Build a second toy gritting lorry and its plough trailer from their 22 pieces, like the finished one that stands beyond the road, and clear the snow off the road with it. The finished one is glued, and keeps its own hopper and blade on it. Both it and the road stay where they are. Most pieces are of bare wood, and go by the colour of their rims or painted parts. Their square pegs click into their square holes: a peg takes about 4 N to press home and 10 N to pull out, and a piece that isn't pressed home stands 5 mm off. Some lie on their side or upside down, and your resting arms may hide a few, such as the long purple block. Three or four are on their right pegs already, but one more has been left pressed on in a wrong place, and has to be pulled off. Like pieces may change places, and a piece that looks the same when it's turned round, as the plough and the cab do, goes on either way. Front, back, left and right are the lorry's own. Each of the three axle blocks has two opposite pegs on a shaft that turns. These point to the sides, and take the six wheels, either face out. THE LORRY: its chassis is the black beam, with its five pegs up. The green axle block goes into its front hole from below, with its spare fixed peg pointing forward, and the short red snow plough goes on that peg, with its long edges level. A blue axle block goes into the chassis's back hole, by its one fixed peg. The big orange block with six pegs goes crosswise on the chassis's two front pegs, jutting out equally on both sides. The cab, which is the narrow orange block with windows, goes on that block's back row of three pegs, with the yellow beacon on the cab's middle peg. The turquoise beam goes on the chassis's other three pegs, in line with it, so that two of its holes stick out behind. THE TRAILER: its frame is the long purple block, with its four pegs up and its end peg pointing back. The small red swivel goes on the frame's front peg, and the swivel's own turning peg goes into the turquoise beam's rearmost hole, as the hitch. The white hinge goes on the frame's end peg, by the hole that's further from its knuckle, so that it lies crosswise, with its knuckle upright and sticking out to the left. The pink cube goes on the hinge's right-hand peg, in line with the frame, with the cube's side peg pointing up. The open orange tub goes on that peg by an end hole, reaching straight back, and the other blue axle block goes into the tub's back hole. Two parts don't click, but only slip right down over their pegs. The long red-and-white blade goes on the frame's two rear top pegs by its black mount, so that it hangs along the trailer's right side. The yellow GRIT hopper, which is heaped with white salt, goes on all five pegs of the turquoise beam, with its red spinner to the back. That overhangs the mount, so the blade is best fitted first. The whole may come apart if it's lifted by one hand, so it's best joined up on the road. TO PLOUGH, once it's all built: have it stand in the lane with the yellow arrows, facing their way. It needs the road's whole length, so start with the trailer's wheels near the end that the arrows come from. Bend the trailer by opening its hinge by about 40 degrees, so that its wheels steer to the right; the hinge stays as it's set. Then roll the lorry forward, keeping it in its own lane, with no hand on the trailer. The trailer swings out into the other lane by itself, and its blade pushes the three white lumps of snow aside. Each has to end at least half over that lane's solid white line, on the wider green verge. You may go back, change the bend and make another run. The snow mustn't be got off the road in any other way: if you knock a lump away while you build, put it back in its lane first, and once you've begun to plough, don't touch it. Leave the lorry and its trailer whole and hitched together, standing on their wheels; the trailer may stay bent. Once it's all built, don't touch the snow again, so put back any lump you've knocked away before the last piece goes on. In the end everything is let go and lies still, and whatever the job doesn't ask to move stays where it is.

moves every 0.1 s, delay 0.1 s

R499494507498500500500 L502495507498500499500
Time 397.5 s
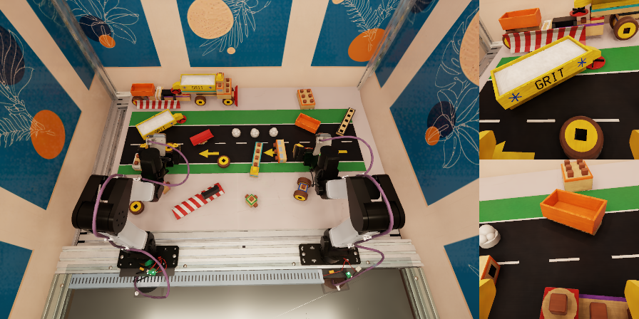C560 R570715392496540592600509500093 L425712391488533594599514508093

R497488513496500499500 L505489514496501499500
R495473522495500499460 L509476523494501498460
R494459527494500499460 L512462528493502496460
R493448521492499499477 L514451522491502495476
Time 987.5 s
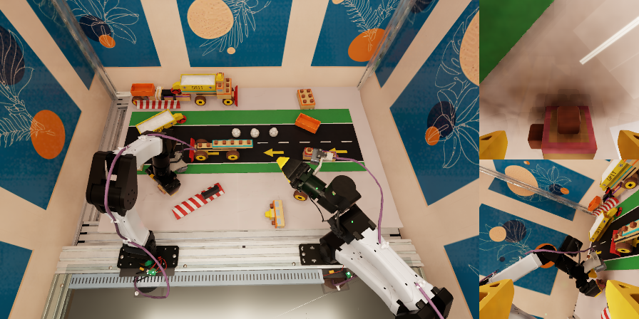C560 R529665345427498568524593528065 L428730354483597482574501433076

L497507497
L497506497
L497506497
L497506496
L497506496
L497506496
L497506496
L497507496
L498506497
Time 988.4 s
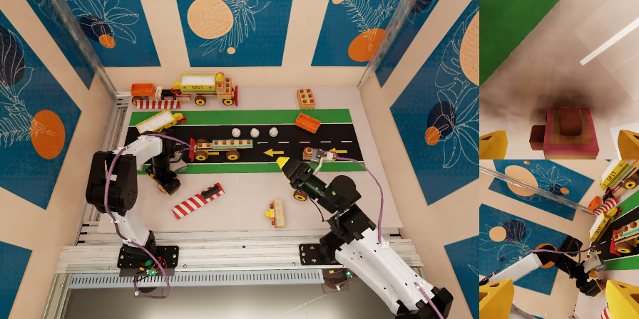C560 R529665345427498568524593528065 L428730354483597482575501433076

L499505498
L499505498
L499505498
L499505498
L499505498
L499505498
L499505498
L500503499
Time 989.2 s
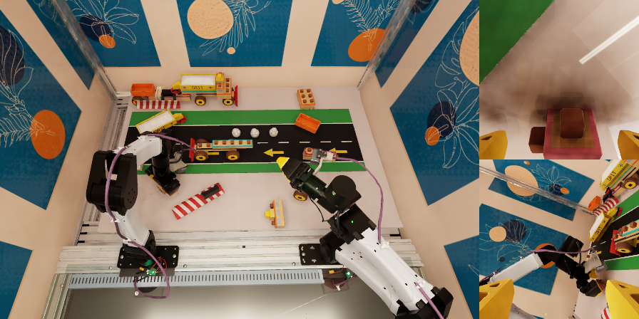C560 R529665345427498568524593528065 L427731354483597481574500433076

hold
hold
L500500499500500500460
L500500499500500500460
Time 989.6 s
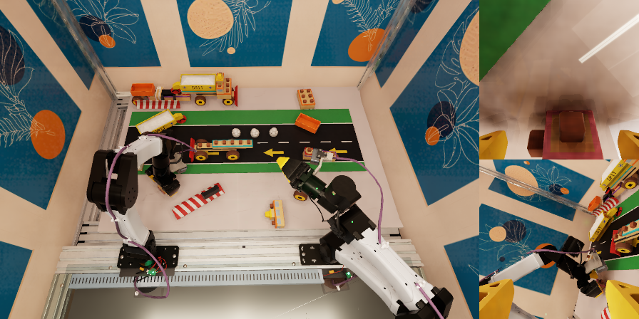C560 R529665345427498568524593528065 L427731354483597481574500433058

L500500500500500500460
L500500500500500500460
L500500500500500500460
L500500500500500500460
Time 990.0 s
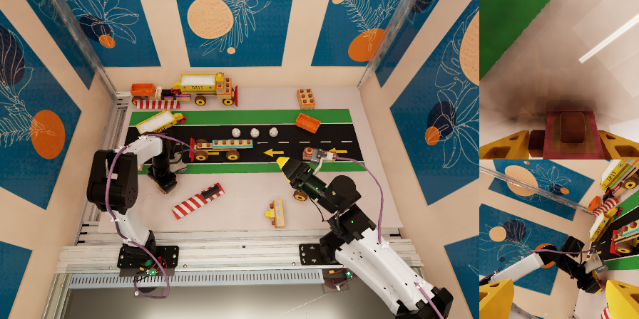C560 R529665345427498568524593528065 L427731354483597481574500433042

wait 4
R494494503502498497500 L500491500
R489488506504497493500 L500482500
R479479512507494488528 L500475503503499499490
R471471514510492485528 L500468506506497498490
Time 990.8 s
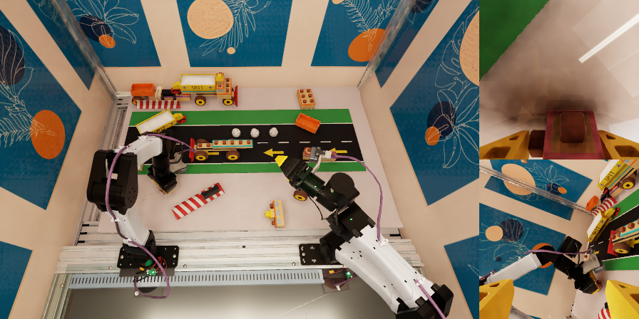C560 R527663348426501568528591529079 L427731354483597480574499433042

R465473515511489484514 L500471513511495496490
R462478514512488483500 L501474518515492494490
R469486511510489485500 L502481517515492493490
R467489510510489485500 L503485522517492492490
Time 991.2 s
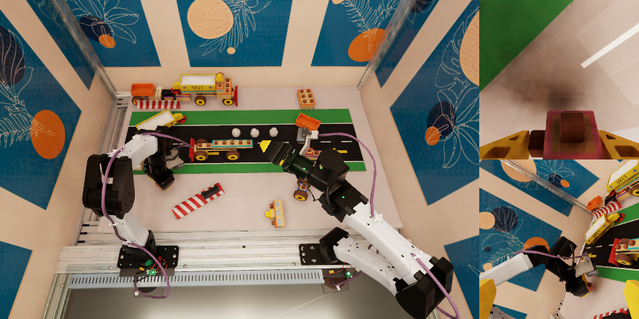C560 R516655356422507562539583540092 L425726356485598487577504436042

R465491512510488485500 L505487524519491491490
R466490511510488487500 L507489523519491490490
R464493513511488487500 L507488524520491490490
R462497512511488486500 L507487527521490489490
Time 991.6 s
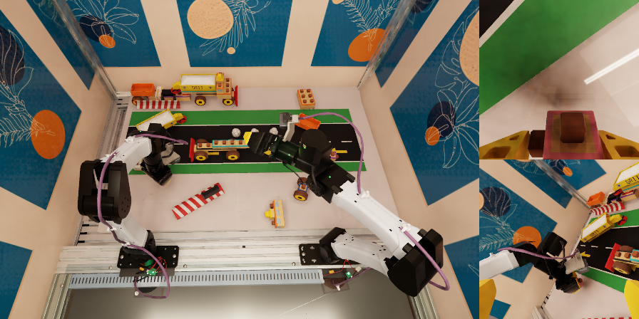C560 R507653362418513556546574549092 L424725361489599499581508442042

R461499512510487487500 L506486527521490489490
R460502513510487487500 L505484529522491489490
R460505513510487487500 L505483530522491489490
R458507513510487488500 L505481530523492489490
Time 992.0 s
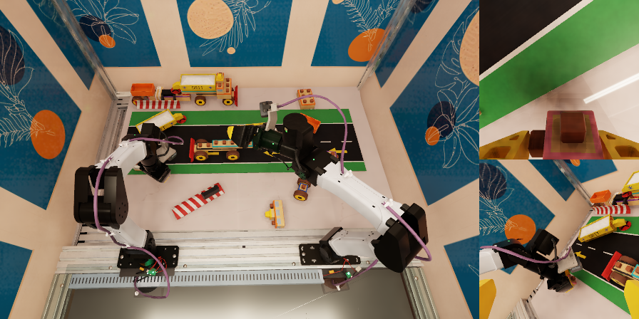C560 R495653368415518550549563560092 L423725365494599512586511450042

R458511512510486488500 L505479531523492489490
R458514512510486488500 L504478531524492489490
R458516512510486489500 L504476533524493489490
R457519510510486489500 L503475533525493489490
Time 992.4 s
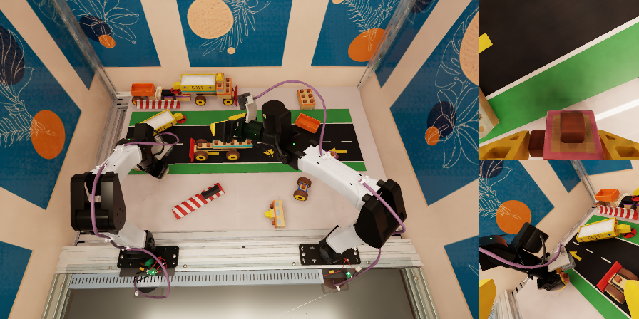C560 R482656375413523543548551571092 L421723370498597526590513458042

R458522508509486490500 L502473534525493489490
R458523508509486490500 L501472533526493489490
R458526507509486490500 L500470534526494489490
R459528506509486490500 L500468533527495489490
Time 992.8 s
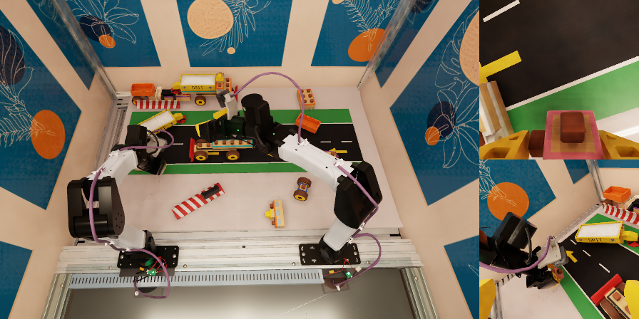C560 R470662381411527536545540580092 L419722375501592539593514466042

R460531504509486491500 L499466534527495489490
R461534502508485491500 L498464533528495490490
R462537502508485491500 L498463533529496490490
R462537501508486492500 L497462533529496490490
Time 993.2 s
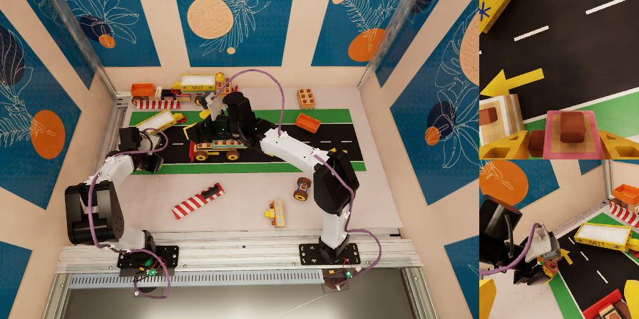C560 R459670384410531530539529588092 L416720379503585553596513475042

R463540499507486492500 L496461532529496490490
R464541497507486492500 L494459532530497491490
R465542496507485492500 L494458530530497491490
R467545495507485493500 L492457528531498491490
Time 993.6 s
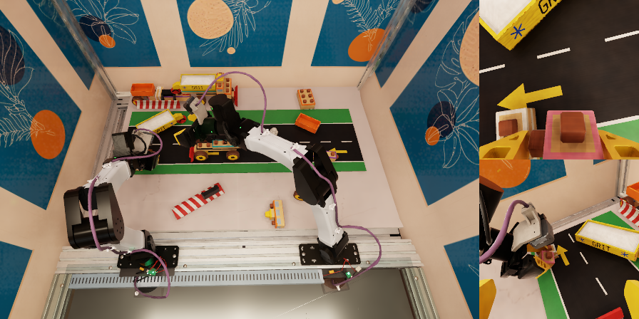C560 R448680387409535523531518593092 L412718383503576565598510483042

R468547494506485493500 L491456527532498491490
R471546492505486493500 L492455526532499492490
R472547490505486494500 L489454523535499493490
R474545489505487494500 L486453521536499493490
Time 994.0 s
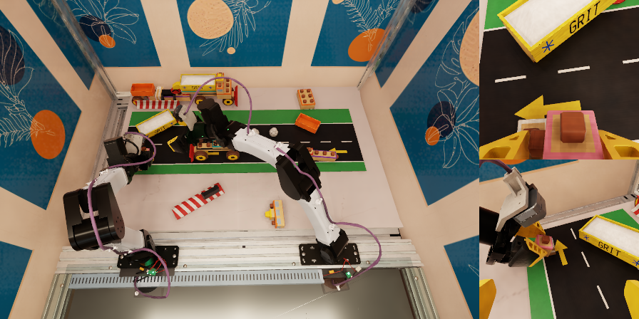C560 R440691388409538517522509597092 L406716385503564577599506491042

R480537489503489495500 L490456518532500494490
R483535489503490495500 L491457515532502495490
R485533489502490496500 L492461512531503496490
R486529490501491497500 L493468508527503496490
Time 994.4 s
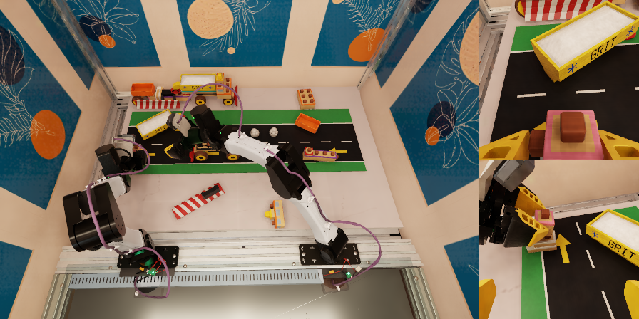C560 R435698387409540513516503599092 L400714386501547588600502498042

R488529489500492497500 L498472509523504498490
R491527488499492496500 L503472511521505499490
R491524489499493497500 L504475510519505500490
R492520490498494497500 L504477508516505500490
